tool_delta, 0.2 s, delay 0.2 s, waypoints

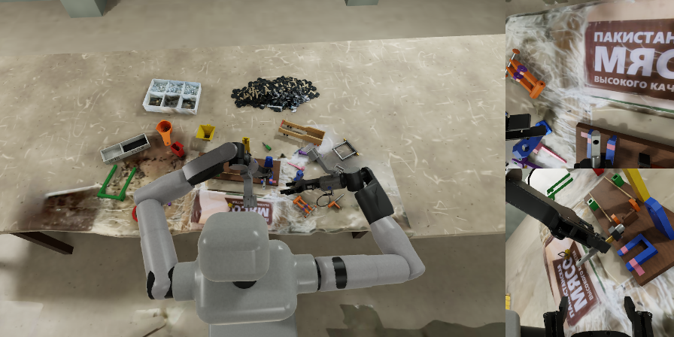R 123 1056 487, -89 46 6, 37 63 68, 70. L 38 1054 540, 38 90 20, -93 37 8, 32. Camera 1145, -1 88 48, 100 1 0

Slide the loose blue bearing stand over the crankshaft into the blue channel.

R500500500500500499500 L470496517494499505468
